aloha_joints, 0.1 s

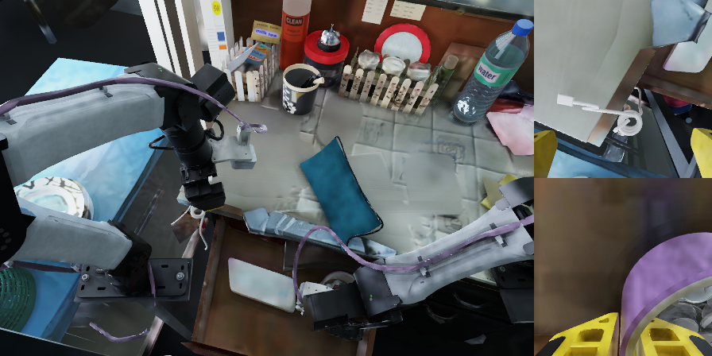R joints 100 133 77 -31 3 28, -60 -3 -92, 4 7 -100, 95 -31 2, 10. L joints -37 72 51 -62 6 41, 162 255 103, 3 -16 -99, -98 -20 0, 91. Camera -190 165 651, 54 -3 -84, -3 -100 2
[-0.647, 1.257, 0.887, -1.082, 0.110, 0.709, 0.96, 1.742, 2.319, 1.349, -0.542, 0.050, 0.482, 0.10]

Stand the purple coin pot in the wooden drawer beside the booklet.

[-0.647, 1.257, 0.887, -1.082, 0.110, 0.709, 0.97, 1.712, 2.359, 1.278, -0.422, 0.040, 0.456, 0.00]
